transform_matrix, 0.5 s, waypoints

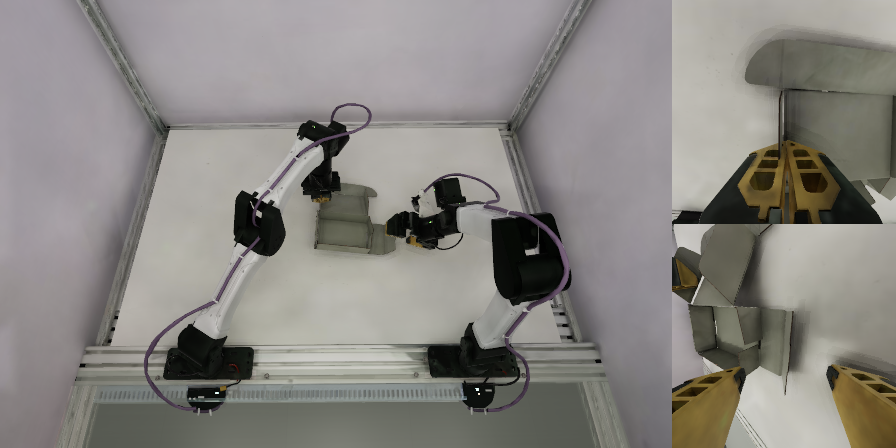R 319 -162 44, 18 63 -76, 2 -77 -63, 80. L 429 51 61, -3 3 -100, 3 -100 -3, 1. Camera -157 11 955, 49 0 -87, -1 -100 0
right matrix: 0.984 0.017 0.180 0.319 -0.101 -0.774 0.625 -0.162 0.149 -0.633 -0.759 0.044; gripper: 0.080
left matrix: 0.999 0.032 -0.026 0.429 0.033 -0.999 0.030 0.051 -0.025 -0.031 -0.999 0.061; gripper: 0.001

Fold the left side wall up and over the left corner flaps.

right matrix: 0.984 0.018 0.180 0.319 -0.100 -0.774 0.625 -0.162 0.151 -0.633 -0.759 0.044
left matrix: 0.992 0.009 -0.125 0.410 0.015 -0.999 0.046 0.052 -0.124 -0.048 -0.991 0.043; gripper: 0.000
